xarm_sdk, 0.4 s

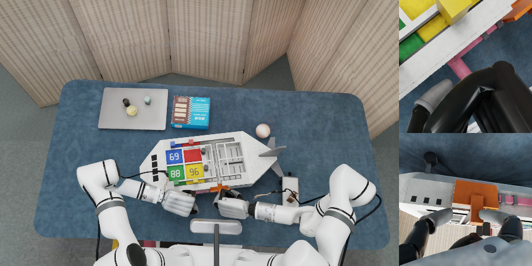R 260 -52 148, 69 13 -71, -28 96 -9, 36, tips 2 96 125, -7 128 147, -14 80 85, -30 80 74, -46 82 67. L 229 87 113, 14 -27 -95, -48 -86 17, 34, tips 9 94 125, 27 125 145, 22 86 74, 40 82 70, 57 84 61. Camera -16 50 1337, 40 0 -92, 3 -100 1
right.set_servo_cartesian([259.5, -52.5, 148.3, -173.0, 44.5, -159.0])
right.set_gripper_position(311)
right.move_thumb(2.5, 95.6, 125.2)
right.move_index(-7.5, 127.8, 146.6)
right.move_middle(-13.5, 80.4, 85.3)
right.move_ring(-29.9, 80.4, 74.1)
right.move_little(-46.5, 82.0, 66.7)
left.set_servo_cartesian([229.0, 86.7, 113.0, 169.9, -14.5, -26.8])
left.set_gripper_position(306)
left.move_thumb(8.6, 94.2, 125.1)
left.move_index(27.4, 124.6, 145.5)
left.move_middle(21.6, 86.2, 73.6)
left.move_ring(40.3, 81.8, 69.6)
left.move_little(56.8, 83.6, 61.4)

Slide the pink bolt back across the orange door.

right.set_servo_cartesian([271.3, -51.2, 155.5, -172.7, 44.8, -158.7])
right.set_gripper_position(347)
right.move_thumb(2.5, 96.2, 124.3)
right.move_index(-7.5, 127.6, 146.6)
left.set_servo_cartesian([229.1, 84.5, 114.0, 169.6, -14.4, -26.6])
left.set_gripper_position(358)
left.move_thumb(8.4, 94.7, 124.4)
left.move_index(27.4, 124.4, 145.4)
left.move_ring(40.4, 81.7, 69.7)
left.move_little(56.8, 83.6, 61.5)
